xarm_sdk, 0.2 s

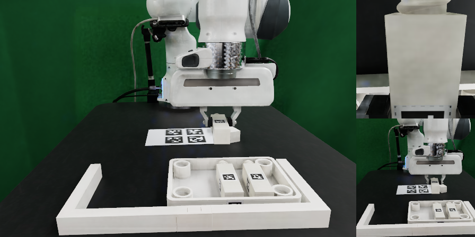R 494 28 103, 0 0 -100, 13 99 0, 30. Camera 1021 -97 274, -95 7 -29, 9 100 -2
arm.set_servo_cartesian([494.3, 28.5, 103.3, -179.8, 0.0, 172.3])
arm.set_gripper_position(318)

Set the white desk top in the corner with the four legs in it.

arm.set_servo_cartesian([543.6, -2.4, 99.5, -179.8, 0.2, 173.3])
arm.set_gripper_position(203)
